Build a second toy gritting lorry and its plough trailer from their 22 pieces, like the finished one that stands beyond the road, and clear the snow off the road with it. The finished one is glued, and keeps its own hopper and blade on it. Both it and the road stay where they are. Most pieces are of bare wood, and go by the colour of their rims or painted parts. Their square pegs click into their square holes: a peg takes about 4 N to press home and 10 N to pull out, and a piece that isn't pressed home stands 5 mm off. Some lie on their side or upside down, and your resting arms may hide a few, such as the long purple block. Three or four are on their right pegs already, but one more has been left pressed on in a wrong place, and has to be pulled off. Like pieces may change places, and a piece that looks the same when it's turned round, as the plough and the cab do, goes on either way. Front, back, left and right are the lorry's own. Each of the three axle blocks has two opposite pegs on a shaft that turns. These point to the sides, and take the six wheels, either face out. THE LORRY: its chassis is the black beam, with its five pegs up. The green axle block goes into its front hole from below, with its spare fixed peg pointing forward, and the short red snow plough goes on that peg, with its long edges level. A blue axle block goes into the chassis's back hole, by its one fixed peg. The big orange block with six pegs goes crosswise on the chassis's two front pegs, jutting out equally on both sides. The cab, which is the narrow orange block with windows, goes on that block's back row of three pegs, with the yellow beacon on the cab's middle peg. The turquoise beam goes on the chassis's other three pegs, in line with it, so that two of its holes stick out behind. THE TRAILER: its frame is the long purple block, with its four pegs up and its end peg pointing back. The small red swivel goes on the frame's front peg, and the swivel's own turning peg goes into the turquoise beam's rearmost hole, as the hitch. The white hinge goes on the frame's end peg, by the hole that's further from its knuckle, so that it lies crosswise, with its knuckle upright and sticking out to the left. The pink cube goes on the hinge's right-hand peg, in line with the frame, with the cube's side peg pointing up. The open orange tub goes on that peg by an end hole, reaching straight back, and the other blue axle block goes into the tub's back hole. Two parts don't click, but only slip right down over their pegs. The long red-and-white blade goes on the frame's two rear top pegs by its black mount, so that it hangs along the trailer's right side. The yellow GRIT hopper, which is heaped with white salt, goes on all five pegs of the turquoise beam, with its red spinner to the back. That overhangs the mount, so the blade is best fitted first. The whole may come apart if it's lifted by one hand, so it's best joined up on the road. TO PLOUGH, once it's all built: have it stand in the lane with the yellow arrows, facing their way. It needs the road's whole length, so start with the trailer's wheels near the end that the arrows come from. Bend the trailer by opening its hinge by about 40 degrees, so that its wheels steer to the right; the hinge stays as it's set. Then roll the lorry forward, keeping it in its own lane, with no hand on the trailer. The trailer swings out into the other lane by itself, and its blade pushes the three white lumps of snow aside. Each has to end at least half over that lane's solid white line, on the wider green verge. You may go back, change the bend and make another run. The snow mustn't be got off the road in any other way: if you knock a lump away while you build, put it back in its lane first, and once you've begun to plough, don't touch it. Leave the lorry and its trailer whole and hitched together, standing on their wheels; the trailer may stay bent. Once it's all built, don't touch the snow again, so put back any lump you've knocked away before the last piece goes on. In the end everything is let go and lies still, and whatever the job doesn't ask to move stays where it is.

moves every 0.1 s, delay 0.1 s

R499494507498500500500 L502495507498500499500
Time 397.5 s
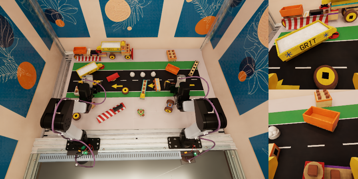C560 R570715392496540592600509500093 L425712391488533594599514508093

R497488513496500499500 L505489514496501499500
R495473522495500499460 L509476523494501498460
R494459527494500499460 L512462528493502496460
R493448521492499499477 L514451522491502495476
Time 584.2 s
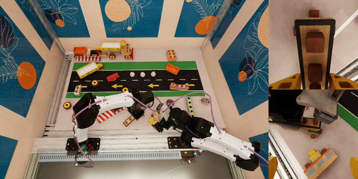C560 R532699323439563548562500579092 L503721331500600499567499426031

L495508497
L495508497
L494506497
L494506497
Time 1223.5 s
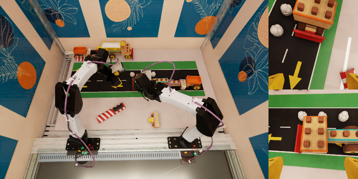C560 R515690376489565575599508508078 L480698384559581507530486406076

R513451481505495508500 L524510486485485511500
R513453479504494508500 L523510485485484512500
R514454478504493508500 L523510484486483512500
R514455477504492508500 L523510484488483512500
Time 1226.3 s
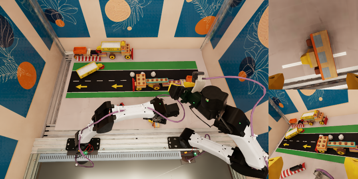C560 R548637338457532584587538531078 L532715323502596527598503482076

R501494492504496502500 L503503478517483501500
R500495493504496502500 L503503480517484500500
R501495494503497502500 L500503486516485500500
R501496495503497501500 L500503489516487500500
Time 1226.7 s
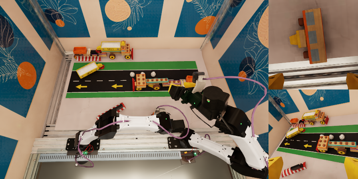C560 R548636338455531584587538532078 L536716313501593537600501495076

R501496495503497501500 L498502495513490501500
R501496495503497501500 L496505502512492502500
R501496495503497501500 L495507508510494502500
R501496495503497501500 L495510510510495502500
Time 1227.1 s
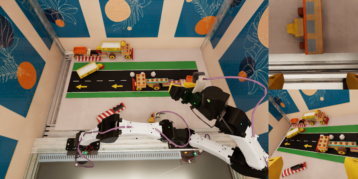C560 R548636338455531584587538532078 L537718310501591543600499502076

R501496495503497501500 L495510509509497503500
R501496496503497501500 L495512509508497503500
R500498498 L496512510507498503500
R498499499 L496514511507498503500
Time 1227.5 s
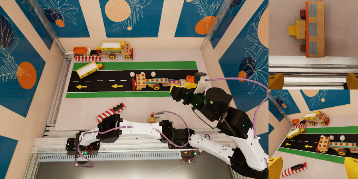C560 R549635336454529584586537534078 L536719310500590544600498503076

R496500500 L496512510507499503500
R496500500 L497510509507499503500
R497500500 L497509510507499503500
R497500500 L497508510507499503500
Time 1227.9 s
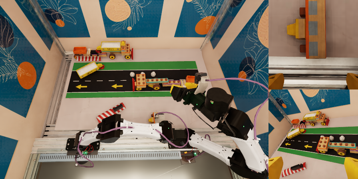C560 R549635336454529584586537534078 L536721310500590544600498503076

R497500500 L496508510506499504500
R497500500 L495507510506499504500
R497500500 L495507510506499504500
R497500500 L495507510506499504500
R497500500 L495507510506499504500
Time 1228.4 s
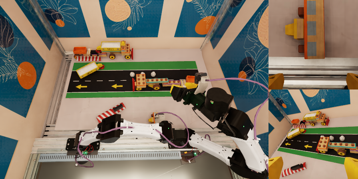C560 R549635336454529584586537534078 L537721310501590544600497503076

R497500501 L494507510506499504500
R497500501 L494507510506499505500
R497500501 L494506510506499505500
R497500500 L495506510506499504500
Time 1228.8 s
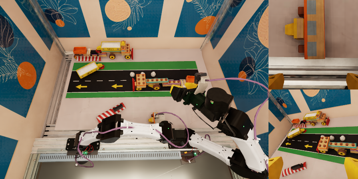C560 R549635336454529584586537535078 L536722310501590544600497503076

R497500501 L495506510506499504500
R498500501 L495506510506499504500
R498500501 L495506510506499504500
R498500501 L495506510506499504500
R498500501 L495506509506499504500
R498500501 L495504507504499504500
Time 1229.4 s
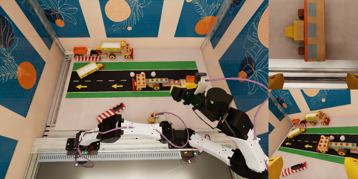C560 R549635336454529584586537535078 L536723312499588547600499504076

R497500501 L496501504503499503500
R498500501 L497499502
R497500501 L497498502
R498500501 L497498501
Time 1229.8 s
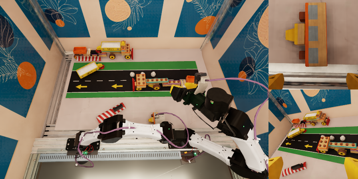C560 R549635336454529584586537535078 L536724313498587549600500504076

R498500501 L497497501
R498500501 L497497501
R498500501 L497497501
R498500501 L497497501
R498500501 L497497500
R498500501 L498498500
R498500501 L499498500
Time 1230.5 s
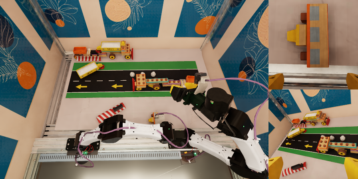C560 R549635336454529584586537535078 L535724313497587549600501504076

R498500501 L500498500
R498500501 L500497500
R498500501 L501497500
R498499501 L500497500
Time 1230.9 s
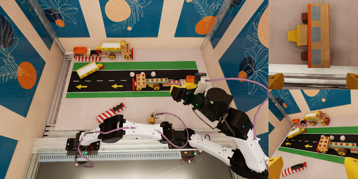C560 R549636336454529584586537535078 L535724313497587549600501504076

R499499501 L501497500
R499499500 L501497500
L501497500
L501497500
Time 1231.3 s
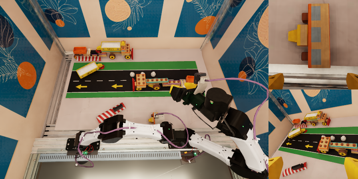C560 R548636336453529583586537535078 L535724313497587549600501504076

L500503503500500497500
L499508506501501494500
L499509506501501494500
L505503507501501492500
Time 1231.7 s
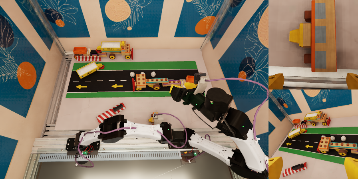C560 R548636336453529584586537535078 L531730314493586550600506505076

L514492507500502489500
L513491506500502490500
L510491506500502492500
L509491505500502493500
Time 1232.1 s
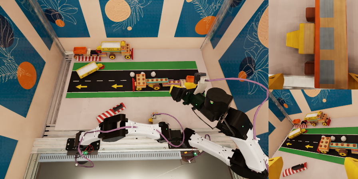C560 R548636336453529584586538535078 L533732316496587550600502506076

L508493504500503494500
L507492503500503494500
L507493503500503495500
L507494503500503495500
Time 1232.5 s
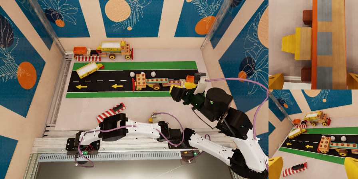C560 R548636336453529583586538535078 L533733317497586550600500506076

L506494503500502495500
L505494502500502495500
L505493501499502495500
L505494501499502495500
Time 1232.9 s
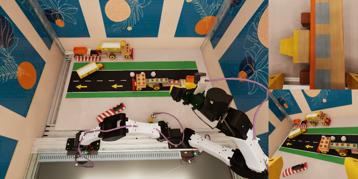C560 R548636336453529583586538535078 L534733318497586551600500505076

L505494500498502495500
L505494500498502495500
L505493500498501495500
L505493500498501495500
L505494499498501495500
L505493499498501495500
L505494499498501495500
L505494499498501495500
L505493499498501495500
L505494499498501495500
L505493499498501495500
L505493499498501495500
L505494499498501495500
L505494499498501495500
L505494499498501495500
L505494499498501495500
L505493499498501495500
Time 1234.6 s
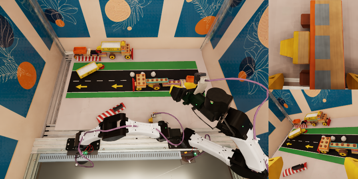C560 R548636336453529583586538535078 L534733318497586552600500505076

L505494499498501495500
L505494499498501496500
L505494498498501497500
L505494498498502497500
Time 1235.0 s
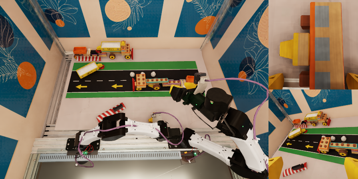C560 R548636336453529583586538535078 L534733318499586552600499505076

L504494498498502497500
L504494498498501497500
L504494497498501497500
L504494497498501497500
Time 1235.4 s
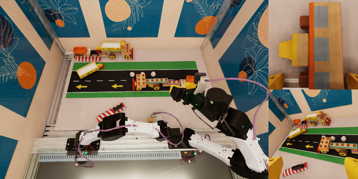C560 R548636336453529583586538535078 L534733319499586552600499504076

L504494497498501497500
L504494497498501497500
L504494497498501497500
L504494497498501497500
L504495497498501497500
L503495498498501498500
L502495498
L501496499
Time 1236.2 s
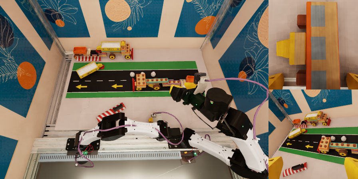C560 R548636336453529583586538535078 L535733318501586551600497504076

L501496499
L501496499
L501496499
L501496499
L501496499
L501496499
L500496500
L500497500
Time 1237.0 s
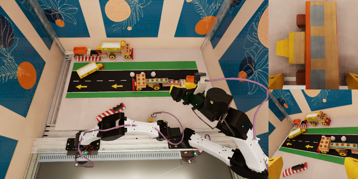C560 R548636336453529583586538535078 L535732318501587550600496504076

hold
hold
L499500500500500500460
L499500500500500500460
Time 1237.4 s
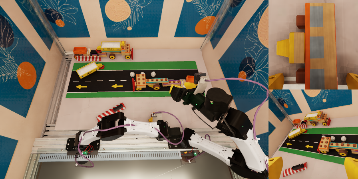C560 R548636336453529583586538535078 L535732318502587550600496503058

L499500500500500500460
L499500500500500500460
L499500500500500500460
L499500500501500500460
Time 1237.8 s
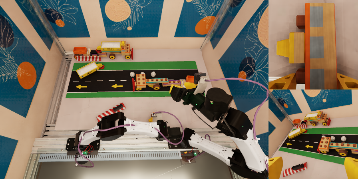C560 R548636336453529583586538535078 L535732318502587550600496503043

hold
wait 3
L499491501
L500482501
L502475503499503500490
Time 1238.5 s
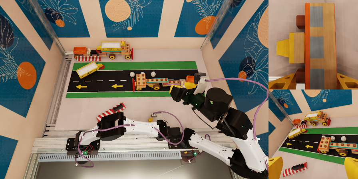C560 R548636336453529583586538535078 L535731318502587550600496503043

L504471506498506500490
L509475511496513498490
L512482515495519497490
L516489517495523496490
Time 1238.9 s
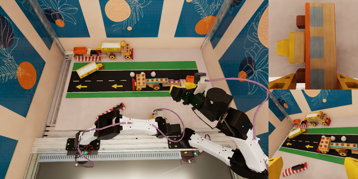C560 R548636336453529583586538535078 L536723321507588547600494495043

L519496516496526495490
L522498514498528493490
L524495514499530491490
L526490515502530489490
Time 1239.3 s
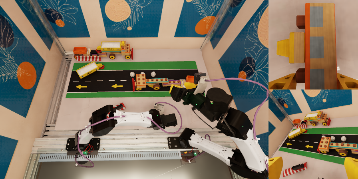C560 R548636336453529583586538535078 L537723326519590540596493472043

L529485516504530487490
L529482516506529487490
L528481515508529486490
L527479516510529486490
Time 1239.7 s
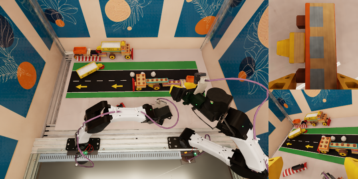C560 R548636336453529583586538535078 L539721332535587536585488448043

L525478516511528486490
L526475516513528485490
L525473516515527484490
L523472515517527484490
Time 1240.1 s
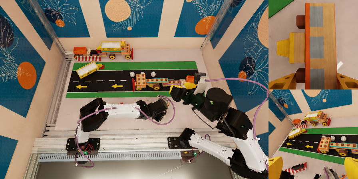C560 R548636336453529583586538535078 L540718338548581534569489429043

L523469515518526484490
L522467515519525484490
L521465515520525484490
L519465514521524484490
